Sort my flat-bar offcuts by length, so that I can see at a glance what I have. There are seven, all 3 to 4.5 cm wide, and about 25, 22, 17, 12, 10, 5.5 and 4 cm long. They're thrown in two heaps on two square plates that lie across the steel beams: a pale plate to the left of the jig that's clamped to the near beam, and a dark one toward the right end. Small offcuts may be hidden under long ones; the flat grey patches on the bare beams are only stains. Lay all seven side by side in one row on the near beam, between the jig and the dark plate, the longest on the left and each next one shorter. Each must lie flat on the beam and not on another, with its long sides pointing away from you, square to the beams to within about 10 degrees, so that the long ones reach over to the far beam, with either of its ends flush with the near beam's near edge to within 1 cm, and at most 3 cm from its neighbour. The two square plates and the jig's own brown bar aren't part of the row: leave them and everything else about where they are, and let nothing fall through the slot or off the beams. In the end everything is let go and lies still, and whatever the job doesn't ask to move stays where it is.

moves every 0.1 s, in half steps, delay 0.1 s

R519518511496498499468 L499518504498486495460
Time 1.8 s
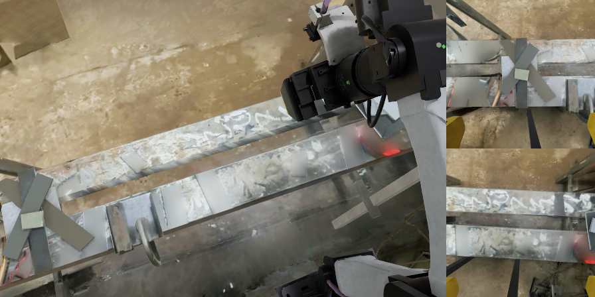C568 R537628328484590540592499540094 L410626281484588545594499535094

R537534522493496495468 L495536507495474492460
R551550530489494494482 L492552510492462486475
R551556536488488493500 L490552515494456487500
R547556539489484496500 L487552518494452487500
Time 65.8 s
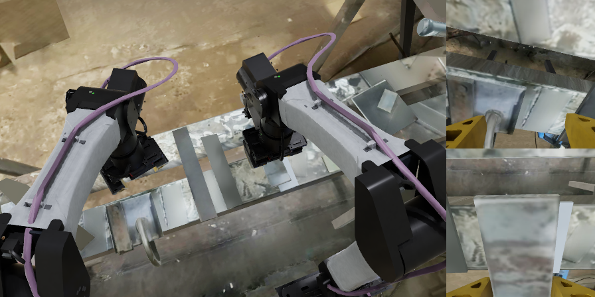C568 R523684321503600497594498535041 L458684310503600493581501558060

R474494501 L409490485507484505500
R474496501 L408492483507486505500
R476500502 L408490483507486505500
R475506504 L407488480506486507500
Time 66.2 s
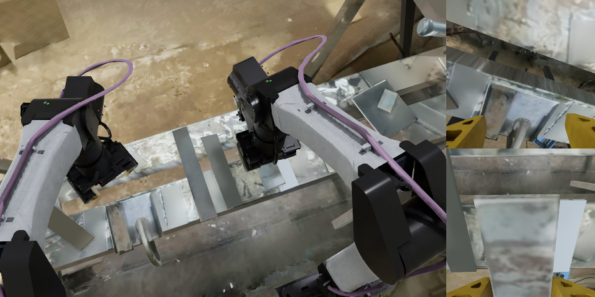C568 R520684319503600498594498535041 L444683307504600495574500568060

R475510504 L409482481506486507500
R477516504 L410478479506486507500
R480522501 L410476477504486506500
R485528501 L409476475504486506500
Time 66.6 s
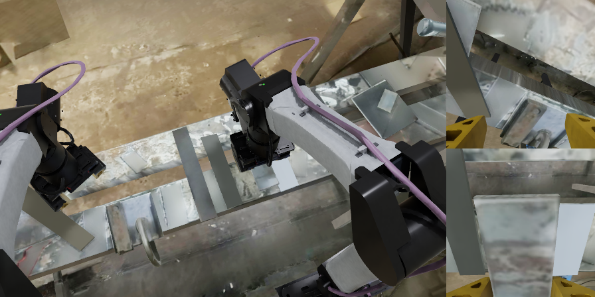C568 R517685319502600500594499535041 L430681304503600498565500576060

R490532498496504499490 L410478473502488505500
R493534497496504499490 L415476470500488504500
R492528499 L440478478500494504500
R494534500 L447474482502496505500
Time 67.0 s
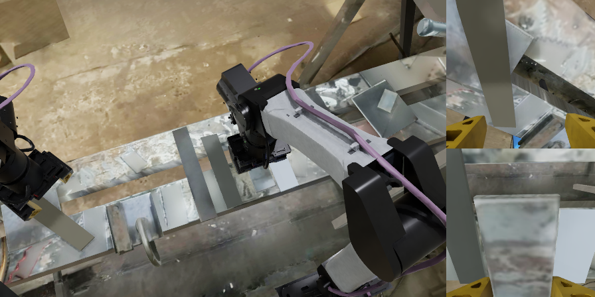C568 R516688319502600499594499534041 L417680300503600499557499582060

R494538500 L451474488502496505500
R496544499 L451472488502496505500
R494540500 L451474488502496505500
R493532502 L466488489
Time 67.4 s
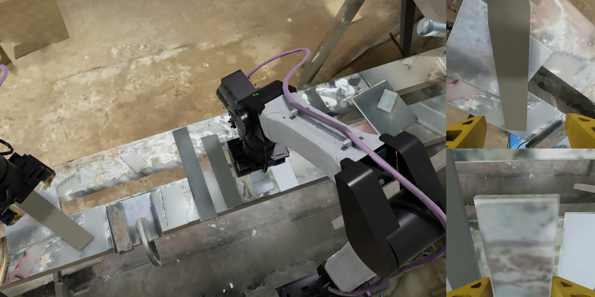C568 R516692319502600499594498534041 L410678298503600500552499585060

R492526504 L479498492
R494522500 L487506495
R496522499 L489512496
R497522497 L489518496
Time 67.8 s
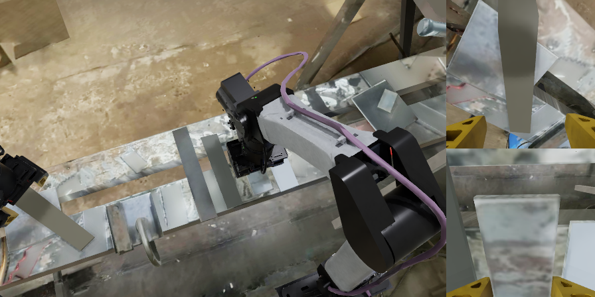C568 R516694319501600500594499534041 L409678297503600500552499585060

R497524497 L488518498
R497522497 L487514500
R497518497 L487510500
R497514497 L488508498
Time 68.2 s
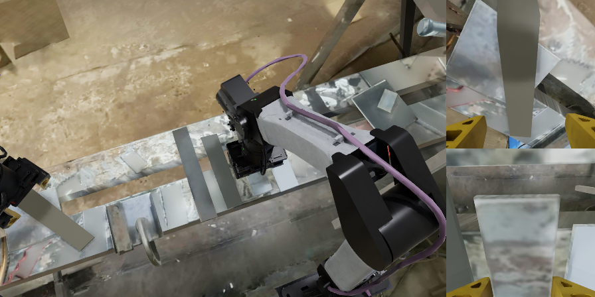C568 R516695319501600500594499534041 L409680297502600500552498585060

R497514497 L489508496
R497514497 L489506494
R498514495 L489506494
R498514495 L489506494
R498514495494502498490 L489506494
R498514495494502498490 L489506494
R498514495494502498490 L489506496
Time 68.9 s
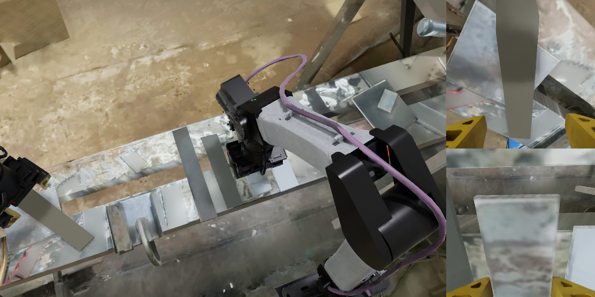C568 R516696320501600500594499533041 L409680298502600501552498585060

R498512495 L489504496
R497512497 L491502496
R497510497 L494502498
R497506497 L494502498
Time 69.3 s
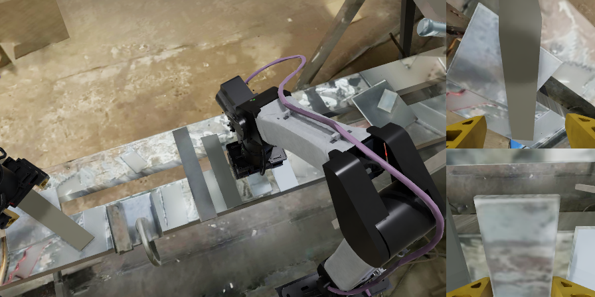C568 R516696319502600499594499533041 L408680297501600500553499585060

R496504499 L494502498
R496506499 L494502498
R496504499 L496502499
R496504499 L496502499
R496504499 L496502499
R496504499 L496502499
R496504499 L496502499
R496504499 L496502499
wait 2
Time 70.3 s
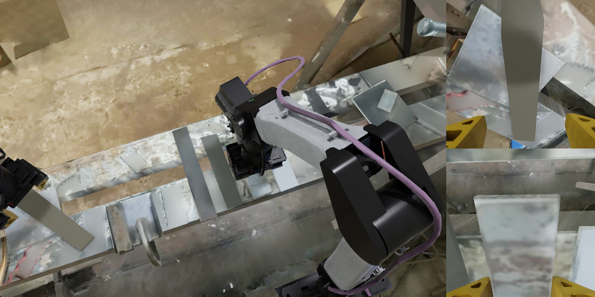C568 R516697319502600498594499533041 L408680297501600500553499585060

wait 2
R497500501
R496502500
R496506500
R497510501
R499512502
R500514500
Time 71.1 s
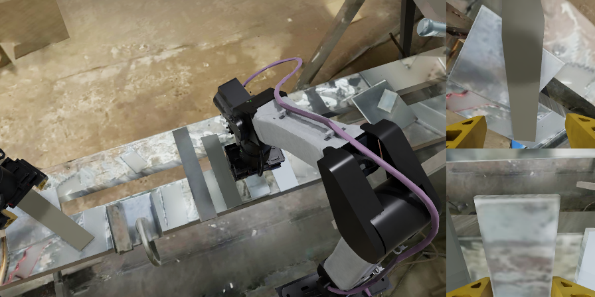C568 R515698319502600498594499533041 L408680297501600500554500584060

R501516498
R503518497
R504520495
R505520493
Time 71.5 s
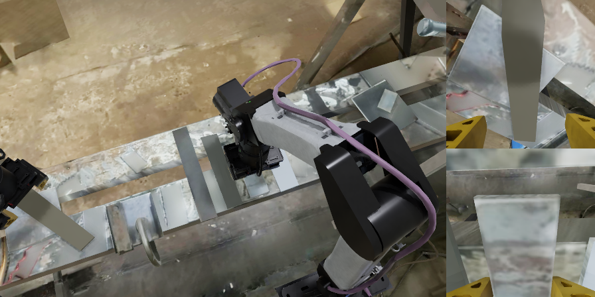C568 R515700320502600498594499533041 L408681297501600500554500584060

R505520493
R500500500
R500500500500500500490
R500498500
hold
R499498504502500501514
R499498504502500501511
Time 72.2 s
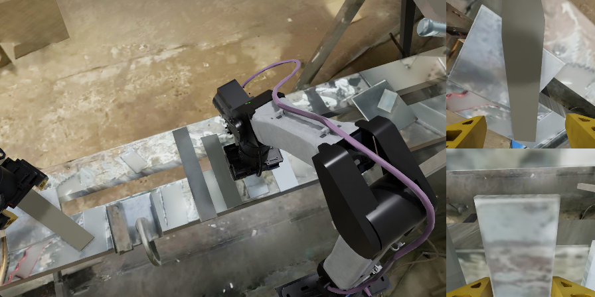C568 R515700320502600498594499533041 L408681297501600500554500584060

R499498504502500501510
hold
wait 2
R499470502
R499440502
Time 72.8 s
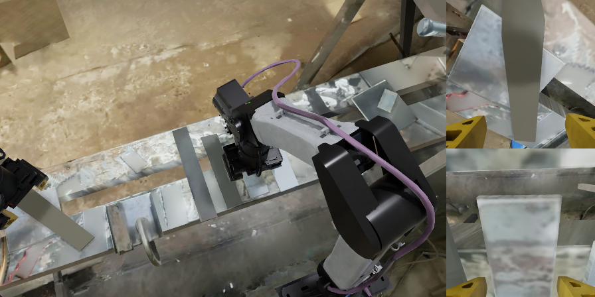C568 R514700320501600498594499533051 L408681297501600500554500584060

R511418506502506501494
R522406508502514501494
R548420509498518499500
R568438513494522498500
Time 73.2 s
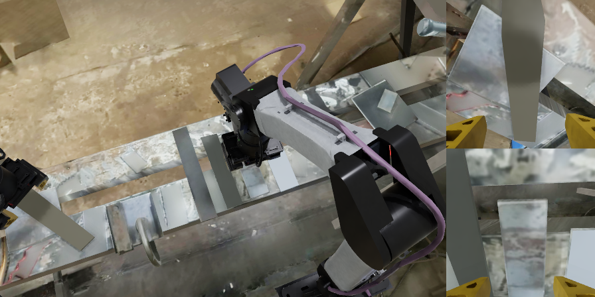C568 R514689323499600502595500531046 L408681297501600500554500584060

R581458518493524495500
R582466520493520497500
R580474526496518499500
R579482529498516499500
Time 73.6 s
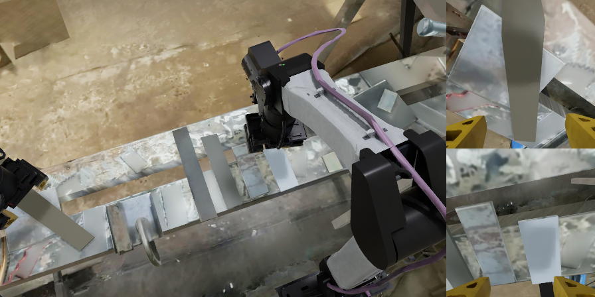C568 R525683328500600500599500516046 L408681297501600500554500584060

R579490529498514499500
R576494531496514499500
R577498533496514499500
R577504533496514499500
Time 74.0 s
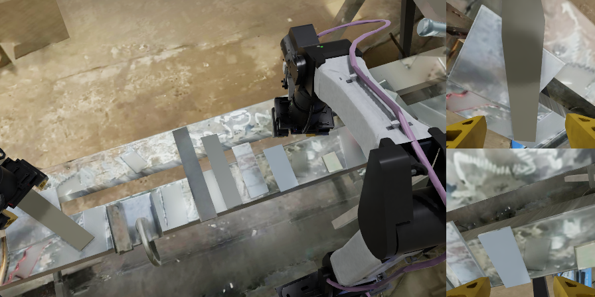C568 R537681334500600501600500504046 L408681297501600500554500584060

R578504531494514498500
R575502532496514500500
R575502534496514500500
R575502532496514500500
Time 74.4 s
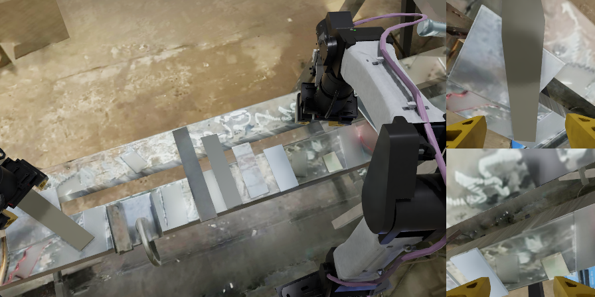C568 R549681341500600501600500493046 L408681297501600500554500584060

R576504531494514500500
R576504531494514500500
R576504531494516500500
R577504529494516500500
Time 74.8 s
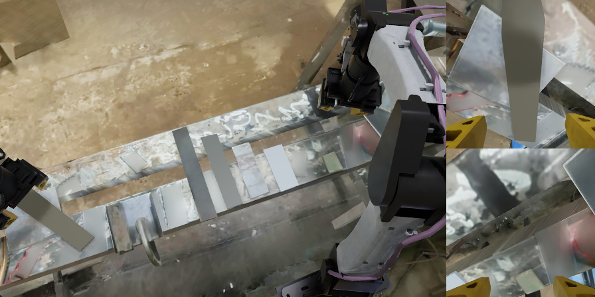C568 R562681348500600501598500482046 L408681297501600500554500584060

R576504526494516500500
R576506526494516500500
R576508526493516502500
R576508526493518502500
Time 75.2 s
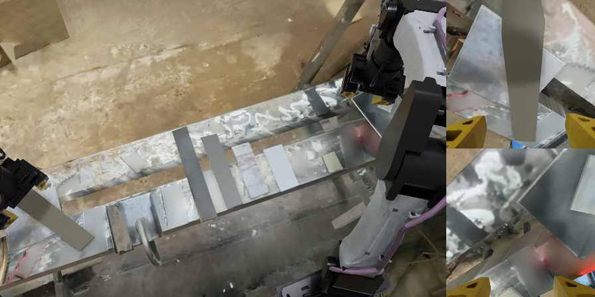C568 R574681355501600502596500471046 L408681297501600500554500584060

R576510524493518502500
R571510520493518502500
R550510508492512504500
R541516505492512504500
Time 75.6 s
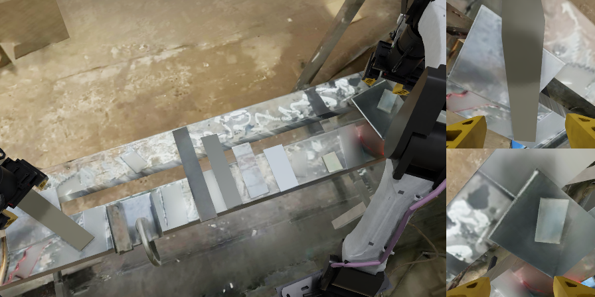C568 R586681362501600502593500462046 L408681297501600500554500584060

R535518503490510503500
R537518505492512504500
R535518503493512502500
R524524494492508504500
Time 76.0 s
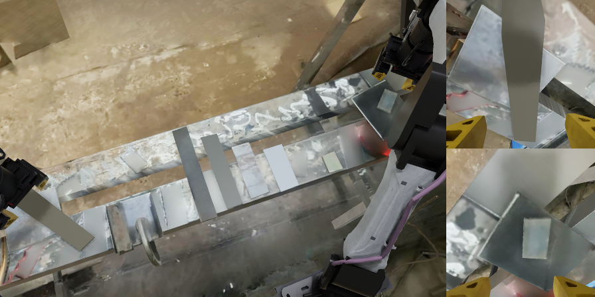C568 R591682365501600502591500458046 L408681297501600500554500584060

R512526490493504502500
R506530489493502502500
R506532489493502502500
R504538489493502502500
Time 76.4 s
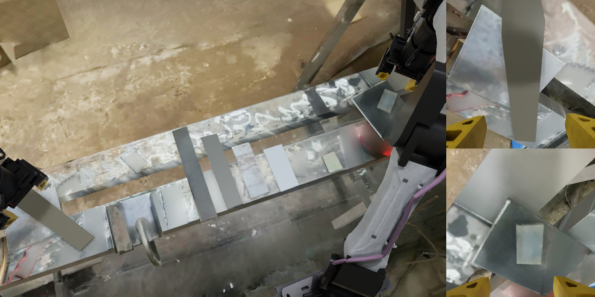C568 R593683365501600501590500456046 L408681297501600500554500584060

R502542488492502504500
R502540488492502504500
R504534489495502502500
R504528489495502502500
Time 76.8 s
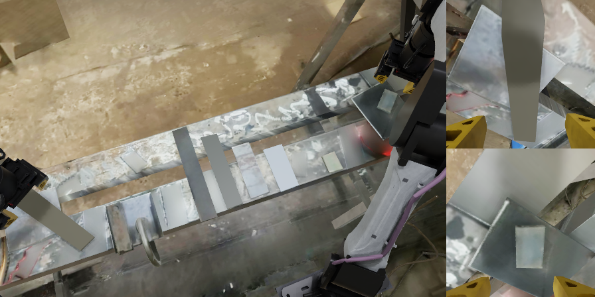C568 R593686365500600500590500456046 L408681297501600500554500584060

R504524489495502502500
R506518489
R506518489495502502500
R504518489493502502500
R504518489493502502500
R506518489496502500500
R505518491
R505518491
R504518489495502502500
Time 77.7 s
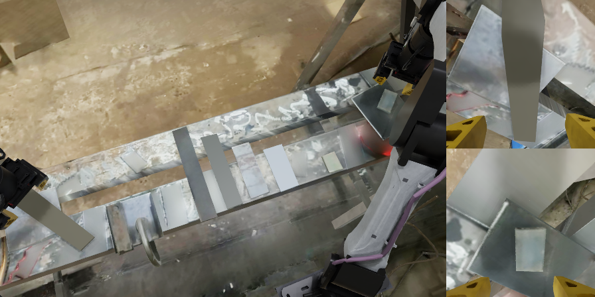C568 R593687365500600500590500456046 L408681297501600500554500584060

R504516489495502502500
R504516489495502502500
R504516489493502502500
R504516489495502502500
R506516489
R505516491
R505516491
R506516489
R506516489496502500500
R506516489
R506516489493502502500
R504516489493502502500
R504516489495502502500
R505516491
R505516491
R506520489 L500506500
R505522487 L500512500
R506526485495502502500 L500516500
R506526485493502502500 L501522496
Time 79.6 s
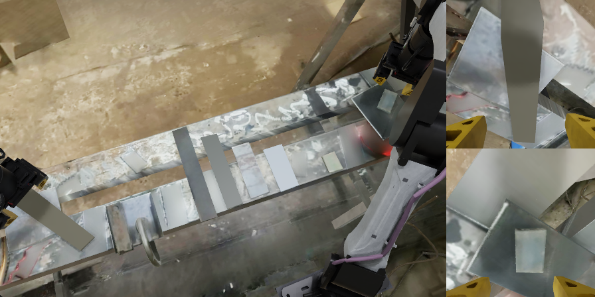C568 R593687365500600500590500456046 L407681298500600501554499584060

R507526486 L505526493
R507524486 L506528489
R506528485496504500500 L505530491
R506530483495504502500 L505530491
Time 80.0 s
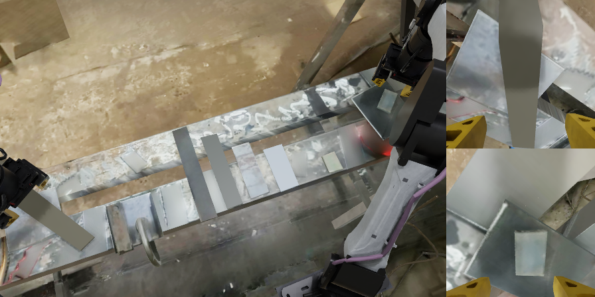C568 R593689365500600500590500456046 L407683298500600501554499584060

R506528483495504502500 L505530491
R507522486 L505530491
R507522486 L505530491
R507522486 L505528491
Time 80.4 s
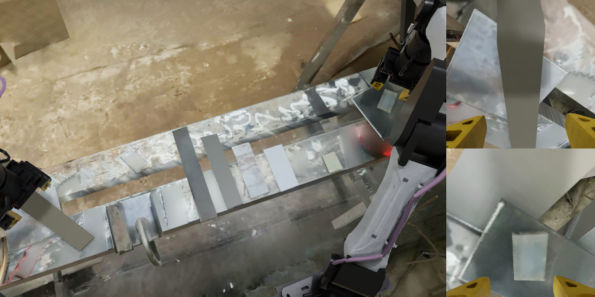C568 R593691364500600499589500455046 L407685298500600501554499584060

R507522486 L505528491
R508522484 L505528491
R508522484 L506528489
R508522484 L506530489
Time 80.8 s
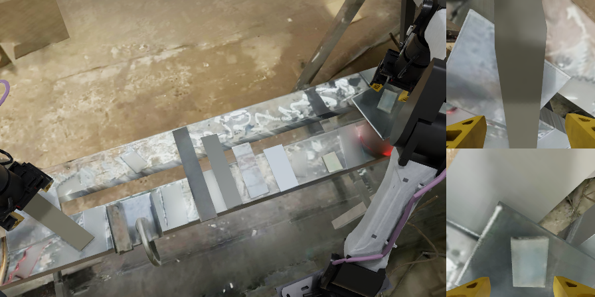C568 R593693364500600500589500455046 L407688298500600501554499584060

R507522486497504501500 L506530489
R507522486 L506528489
R507520488 L506528489
R507518488 L506528489
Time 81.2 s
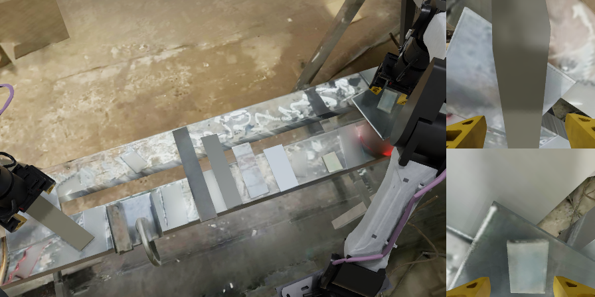C568 R593695363500600499589500455046 L407691298500600501554499584060

R507520488 L506528489
R507524488 L506530489
R507526488 L506530489
R506528485 L506528489
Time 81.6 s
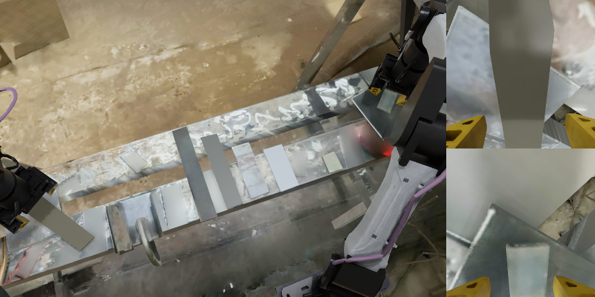C568 R593696363500600500589500455046 L407693298500600501554499584060

R506532485 L506528489
R505534487 L506530489
R507532488 L506528489
R505536487 L506530489
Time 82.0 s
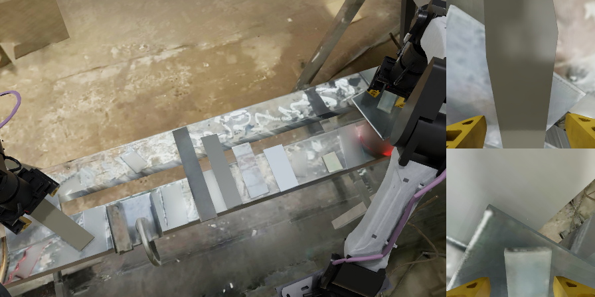C568 R593697363500600500589500454046 L407696298500600501554499584060

R506540485495502502500 L506528489
R504542482493502502500 L507528488
R504540482493502502500 L507528488
R500500500500500500500 L500500500500500500500
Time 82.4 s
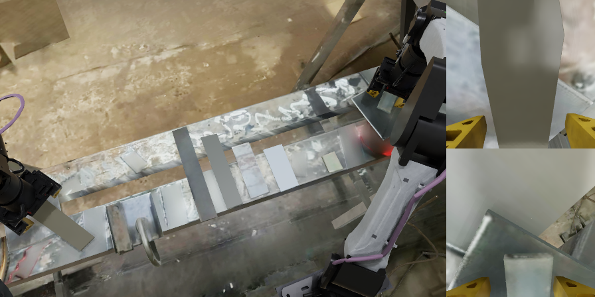C568 R593698363501600501589500454046 L407698298500600501554499584060

L500500500
R500500500
R505500498
R505500498
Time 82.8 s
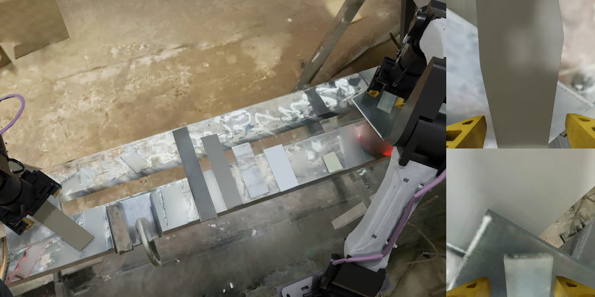C568 R593698363501600501589500454046 L407698298500600502554499584060

R505500498500502500460 L503506493
R504500500500502500460 L506510489496500499500
R504500500500502500471 L507512486
R504500500500500500471 L508518484
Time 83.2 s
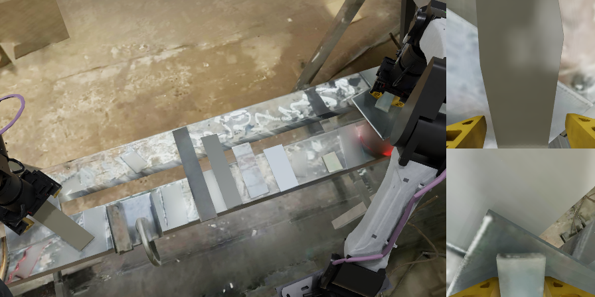C568 R593698363501600501589500454030 L407698298500600502554499584060

R506500500500500500471 L508522484494500498500
R500500500 L500500500500500500500
L500500500
L500498500
hold
L499500502500500500460
